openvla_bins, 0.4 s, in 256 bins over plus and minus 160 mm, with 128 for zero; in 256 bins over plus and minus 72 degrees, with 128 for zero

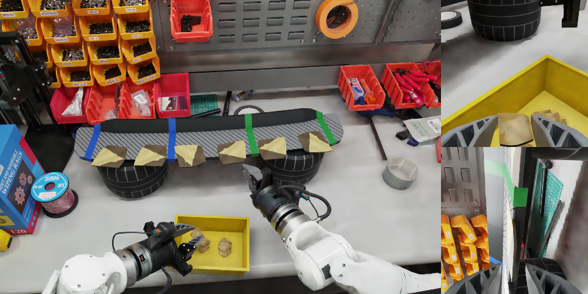R 58 61 862, -47 -57 68, 7 74 67, 19. L -61 209 830, 65 -14 75, 67 56 -48, 25. Camera 849, 0 -66 -76

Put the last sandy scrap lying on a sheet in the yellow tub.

128 128 128 128 128 128 55 128 131 127 128 130 130 45
